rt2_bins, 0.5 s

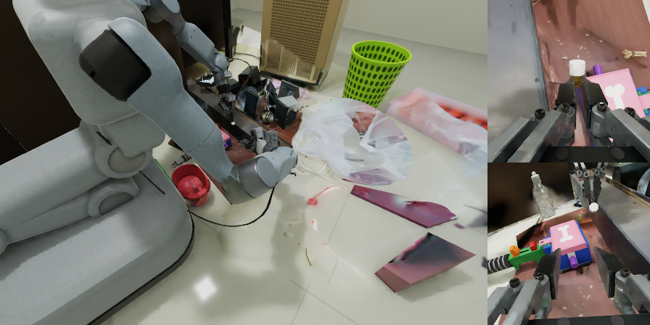R 424 -1 155, 4 95 -31, 98 -10 -18, 36. L 475 140 136, -20 -59 -78, -98 17 12, 7. Camera -97 -660 893, 43 53 -74, 77 -63 0

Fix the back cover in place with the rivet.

0 129 135 125 140 131 124 165 105 94 126 105 144 139 255
